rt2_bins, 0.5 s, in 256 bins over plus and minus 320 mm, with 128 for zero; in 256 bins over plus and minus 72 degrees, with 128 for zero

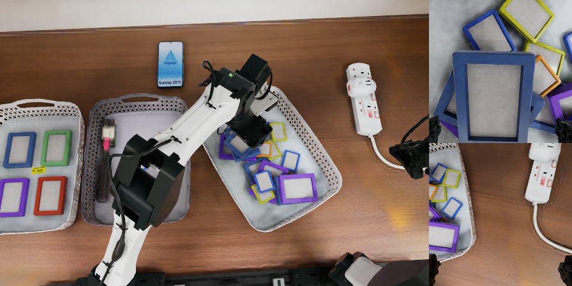R 241 -372 262, 53 23 -82, 25 -96 -11, 88. L 359 -64 86, 2 -24 -97, -75 -64 14, 84. Camera 16 28 905, 36 -1 -93, -4 -100 -1

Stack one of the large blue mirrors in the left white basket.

0 128 128 128 128 128 128 0 128 128 128 128 128 128 14
